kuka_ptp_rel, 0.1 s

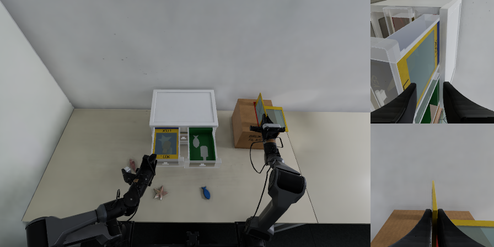R joints -19 106 -50 -19 -60 12, 494 -400 265, 99 -4 11, -4 -100 0, 4. L joints -62 57 -28 -92 -42 -20, 257 140 262, 91 -25 -34, 34 -1 94, 26. Camera -100 12 1055, 57 -1 -82, 1 -100 2

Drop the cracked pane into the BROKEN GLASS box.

R: PTP_REL {A1 0.01, A2 0.05, A3 0.02, A4 0.04, A5 -0.07, A6 -0.03}
R: GRIP(0.0)
L: GRIP(27.2)
